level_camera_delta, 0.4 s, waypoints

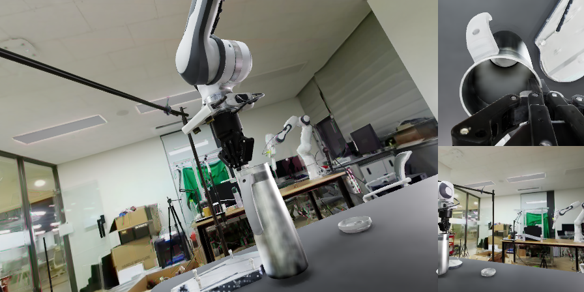R 76 -28 544, -2 100 2, -55 -2 84, 5. Camera 207, 7 -22 97, 95 32 0

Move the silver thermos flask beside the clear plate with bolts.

R484488506498518498495
